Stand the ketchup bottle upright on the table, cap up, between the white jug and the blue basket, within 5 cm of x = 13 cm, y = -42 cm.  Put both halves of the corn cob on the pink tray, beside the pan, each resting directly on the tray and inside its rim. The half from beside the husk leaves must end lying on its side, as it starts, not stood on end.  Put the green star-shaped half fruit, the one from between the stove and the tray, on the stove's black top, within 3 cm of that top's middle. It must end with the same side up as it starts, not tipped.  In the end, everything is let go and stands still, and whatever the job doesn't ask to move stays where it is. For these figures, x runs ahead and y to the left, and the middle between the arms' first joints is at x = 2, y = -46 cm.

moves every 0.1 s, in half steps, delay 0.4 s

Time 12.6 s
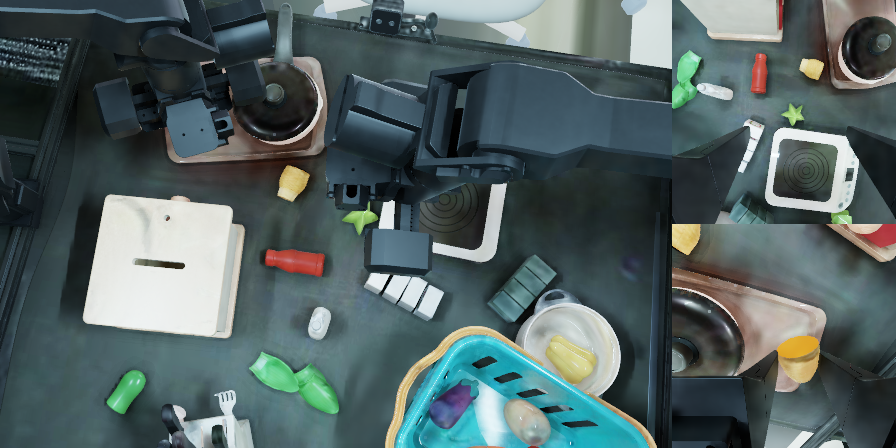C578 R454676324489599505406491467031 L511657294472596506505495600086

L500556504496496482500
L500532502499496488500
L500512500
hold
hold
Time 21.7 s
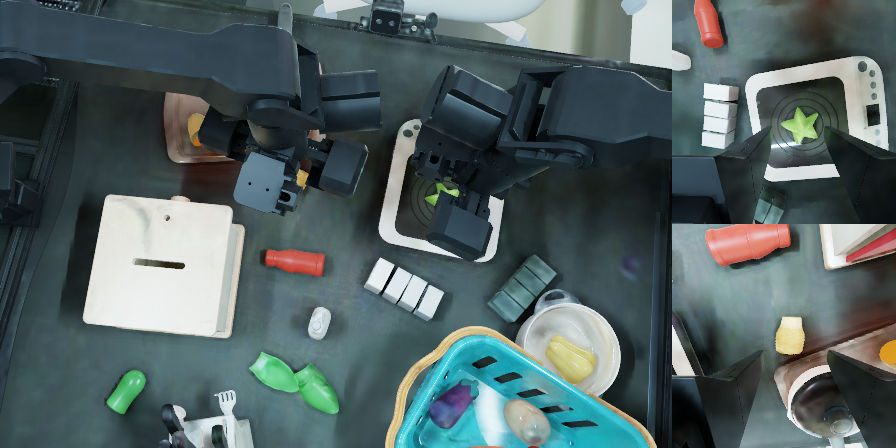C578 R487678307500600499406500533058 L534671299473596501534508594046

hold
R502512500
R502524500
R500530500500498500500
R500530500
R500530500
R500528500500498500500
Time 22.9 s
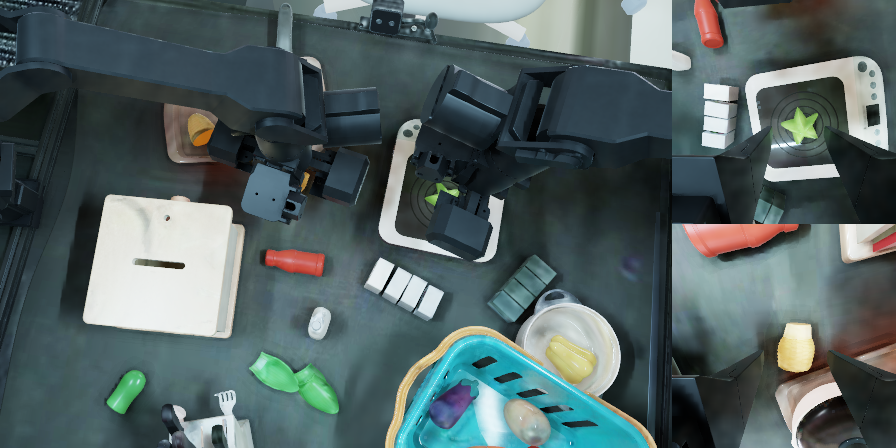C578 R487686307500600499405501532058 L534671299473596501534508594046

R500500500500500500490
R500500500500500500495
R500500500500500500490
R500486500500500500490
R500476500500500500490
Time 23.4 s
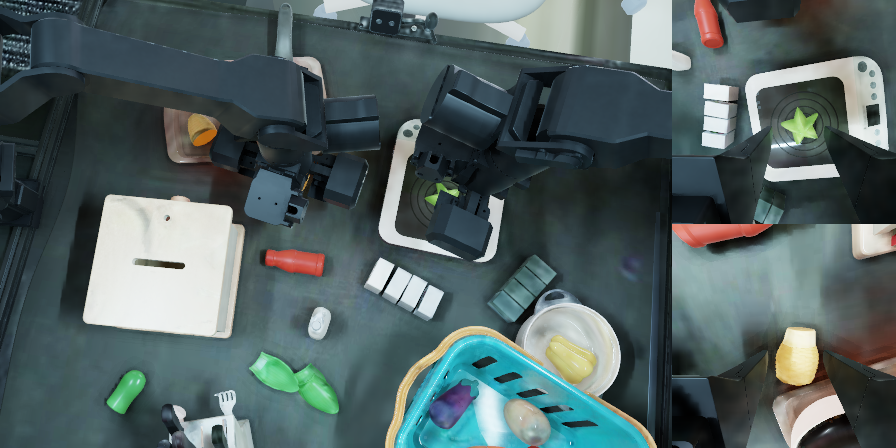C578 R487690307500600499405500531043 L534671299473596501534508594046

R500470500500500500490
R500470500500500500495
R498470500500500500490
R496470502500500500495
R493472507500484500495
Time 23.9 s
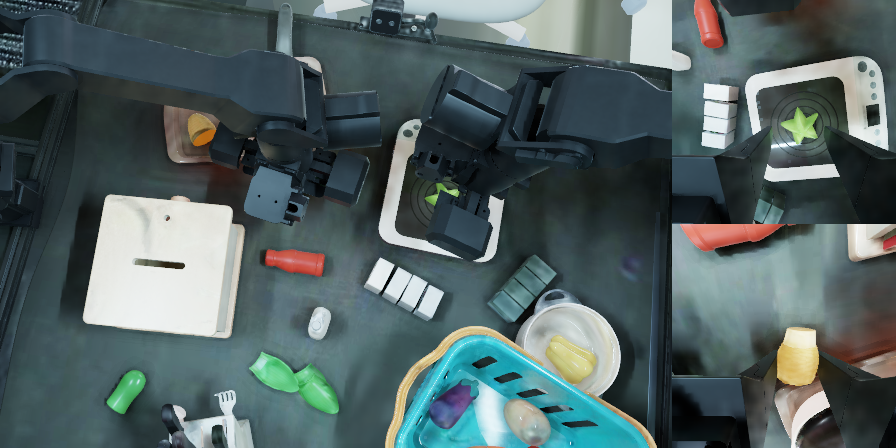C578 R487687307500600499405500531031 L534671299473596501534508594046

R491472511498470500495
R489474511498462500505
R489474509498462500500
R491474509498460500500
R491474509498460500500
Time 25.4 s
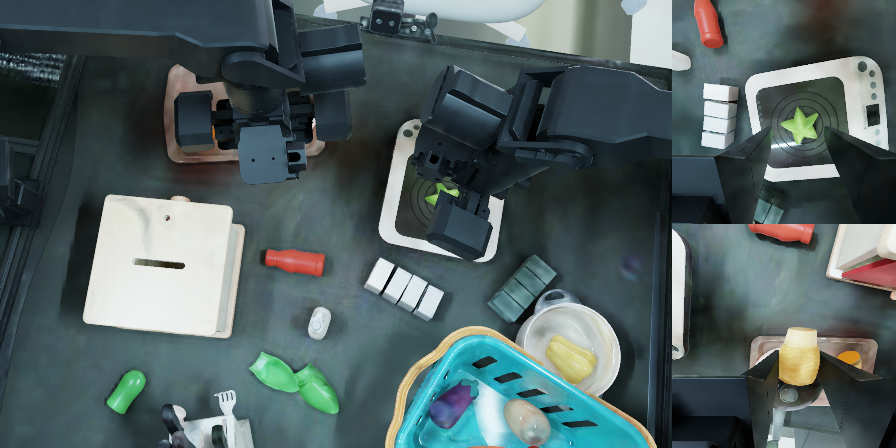C578 R482668313500600499400500490029 L534671299473596501534508594046

R492502517500494500500
R468510558500478498500
R434520599498456500500
R408526618498442500500
R393530610498440500500
R400528585498448498500
R431518549500466498500
R472506517500486500500
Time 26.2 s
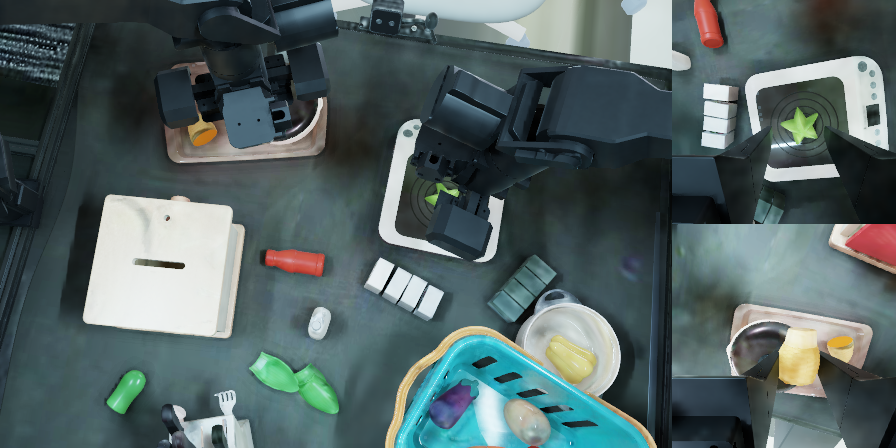C578 R473670326500600499404500471029 L534671299473596501534508594046

R494500503
hold
hold
hold
L490500499500498500500
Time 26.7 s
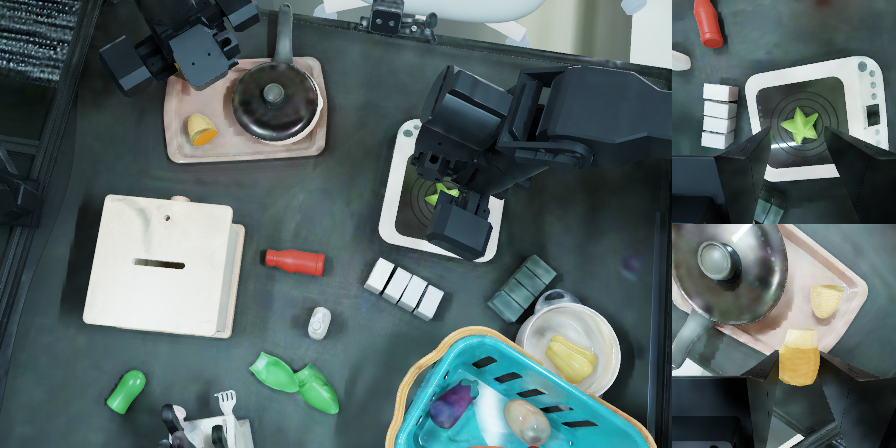C578 R456674340501600499418500443029 L534671299473596501534508594046

L463498492500494500500
L426500483500490500500
L398504470500486502500
L383514458500484502500
L380522446500482500500
L385530439500482500500
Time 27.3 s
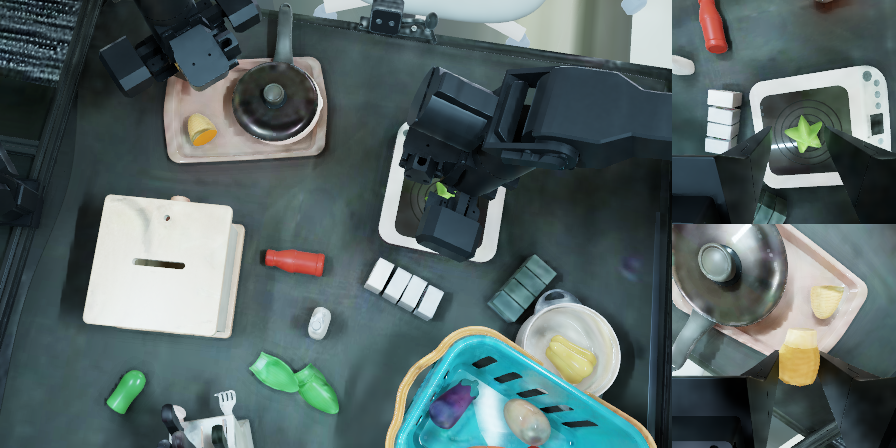C578 R456674340501600499418500443029 L529671298474596501532508594046

L403534440500484500500
L426532447500488500500
L456522466500494500500
L482508486
L496500498
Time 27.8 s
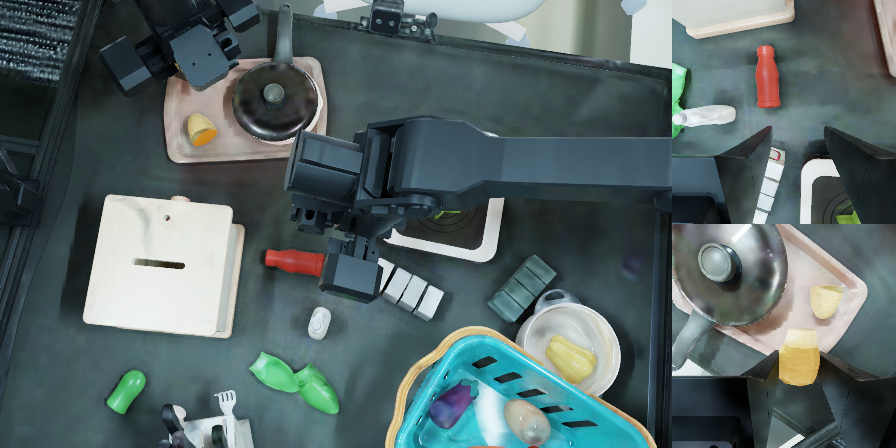C578 R456674340501600499418500443029 L501677286473596497517508598046

hold
hold
hold
hold
R502512500 L498510498
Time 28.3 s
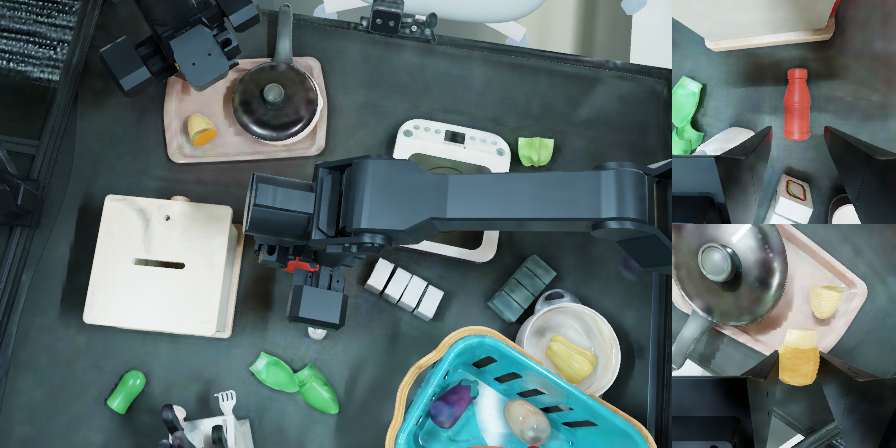C578 R456674340501600499418500443029 L494681280474596496513508599046

R502522502 L496522500
R500530502 L494530501
R500530500 L494530499
R500530500 L494528499
R500528500 L494528501
R500528502 L496518500500500500495
R500530500 L498508500500500502495
R502530502 L500500500500500502490
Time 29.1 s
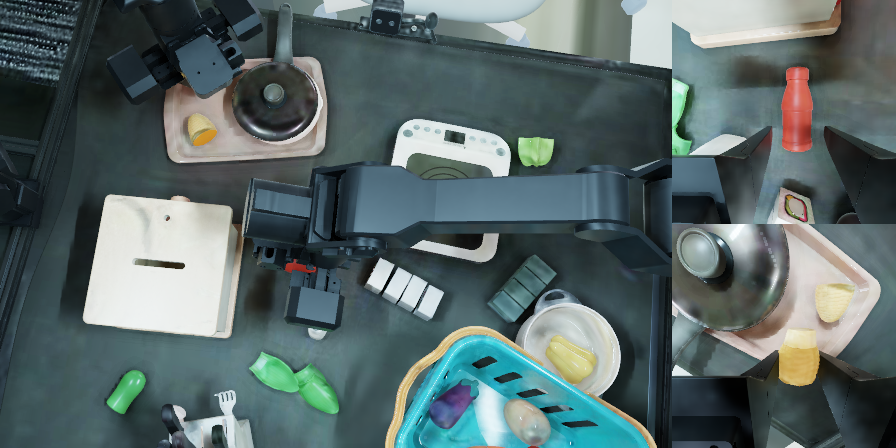C578 R456680340501600499418500443029 L493687280474596496514508599046

R500530502 L500500500500500500490
R500518500 L500498500500500500490
R500508500 L500500500500500500490
R500502500500500498522 L500488500500500500495
R500502500500500498522 L500476500500500500490
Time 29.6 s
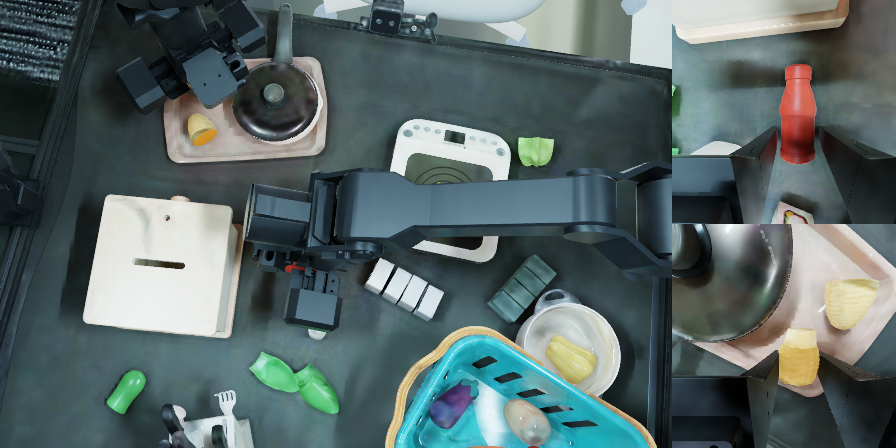C578 R456687340501600499418500443029 L492690280473596496514508599033

R500502500500500500514 L500470500500500500490
L500470500500500500495
R500488500 L508474501499502510490
R498476500 L514478503500504518495
R500480500 L510488503499502514495
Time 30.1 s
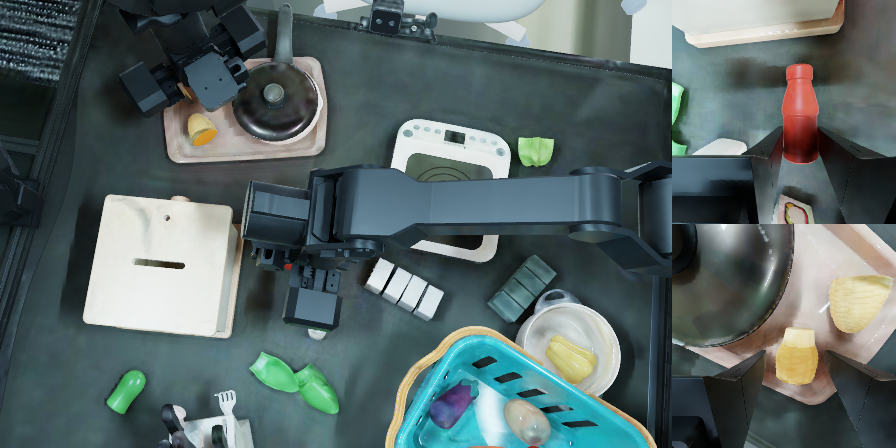C578 R456689340502600499418501443053 L492687280473596496514508599026

R500480500 L510488501499502514495
R500476500 L514484503500502518505
R500470500499484492495 L517482504498502522500
R500470500497470486495 L519480504498502522500
R502482500497478490500 L510488503499502514500
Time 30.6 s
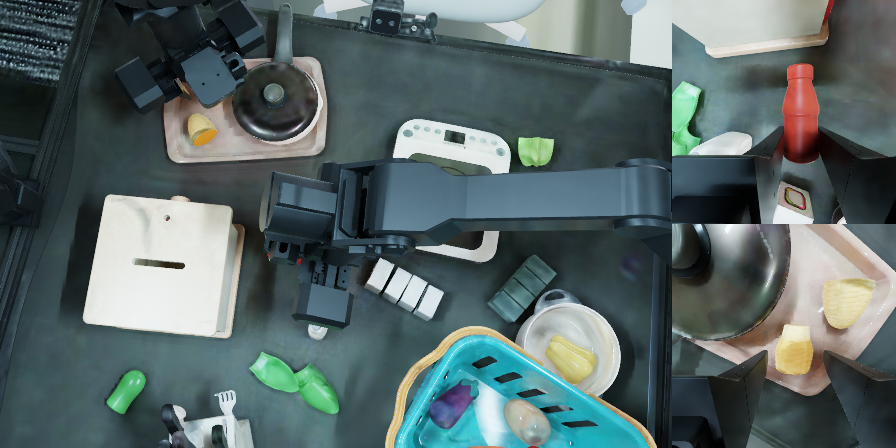C578 R456686340501600498418500443050 L494682280465594496515509598025

R506484495497478490500 L510488501499502514500
R509480491497470486500 L514484501500502518500
R507484493497478490500 L512490501499502514500
R511488491495478488500 L510488503499502514500
R515484486492472485500 L514482503500502518500
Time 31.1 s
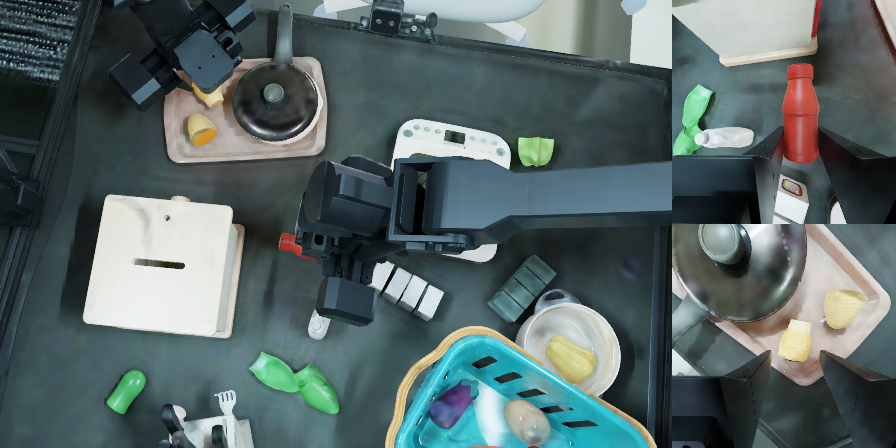C578 R456680340508600498428505431044 L498678281450587497515512598025

R511488489495478488500 L512488501499500514500
R513488489493478491500 L510488503499500514500
R515486486491472487500 L514484503500502518500
R511488491493478489500 L510488503499502514500
R511488489493478489500 L512488501499500514500
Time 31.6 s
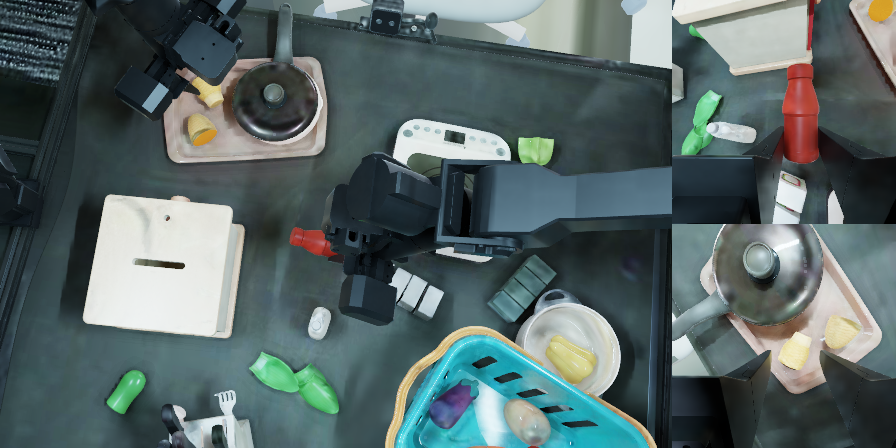C578 R459676338519598498446509416044 L501674282439579498514514598025

R515484486489472487500 L516484502500500518500
R511490489491478491500 L510488501501500514500
R511490491491480489500 L510488503501502514500
R515486486488474485500 L514482503500502518500
R511488489491480489500 L512490501499500514500
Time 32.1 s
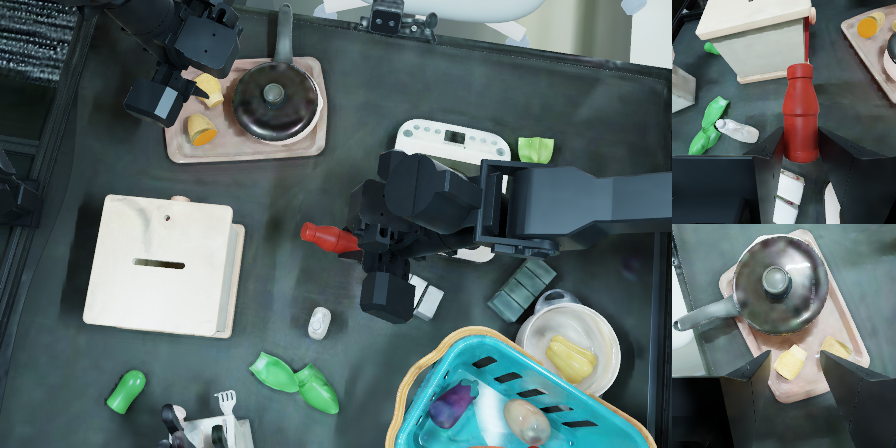C578 R462673335528596497465508407044 L504671282429570498513516598025

R511488489489480491500 L512488503499500514500
R515484486485474488500 L516484500500500518500
R511490491487480489500 L510488503501502514500
R511488489487482489500 L510488503501502514500
R515484486485476488500 L516484502500500518500
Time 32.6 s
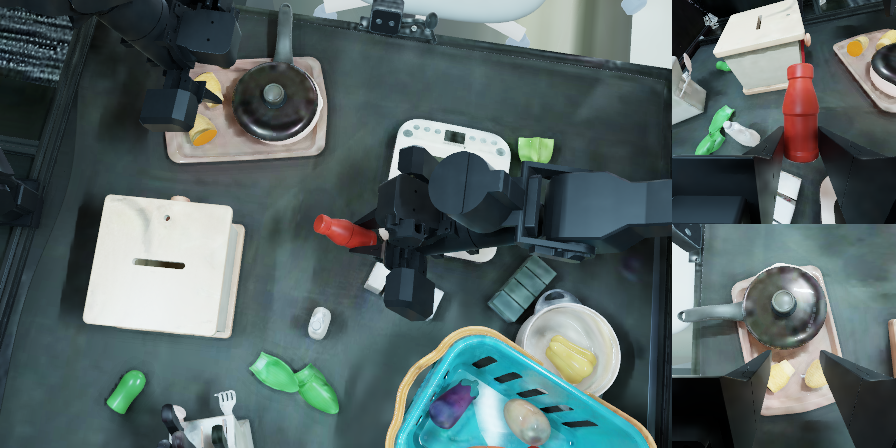C578 R465670333538592497485503401044 L507668283420560499512518598025

R511490489487480491500 L512488501501500514500
R511490489487480489500 L512488501501500514500
R513484487482476486500 L514484501502500518500
R509488491485482491500 L512488503501500514500
R511488489494494497500 L512486503499500514500
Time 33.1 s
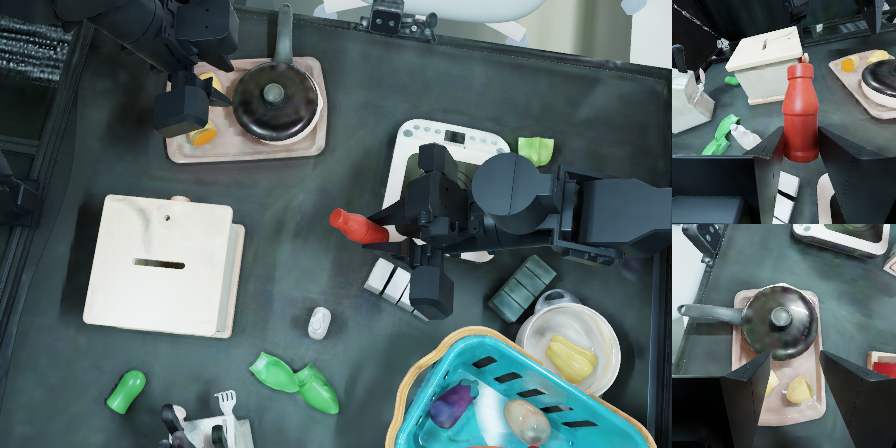C578 R468667330548588495506491401044 L510664284412548500510519598025

R515484486 L516484502500500518500
R518482482 L518482502502500522500
R516480484 L519478504502500524500
R516482484 L521480504502500524500
R516482484 L520480502502500522500
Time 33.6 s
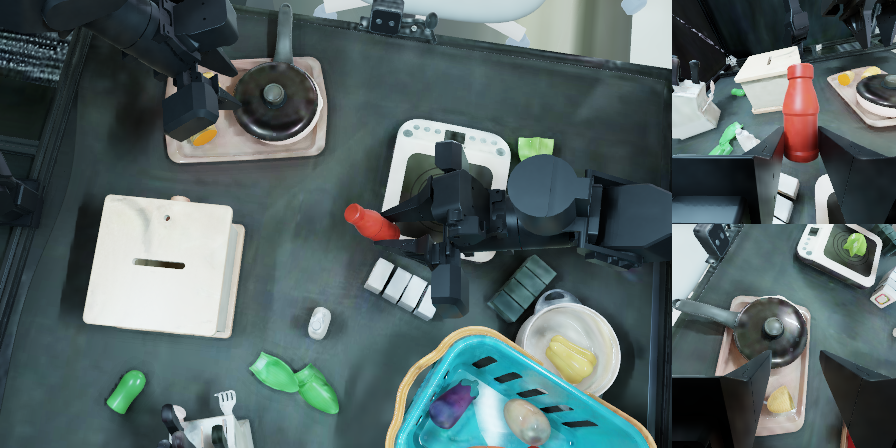C578 R471664327554584494517482403044 L513661284407536500508519598025

R511490491 L512490501501500512500
R504498498 L504498500
hold
hold
hold
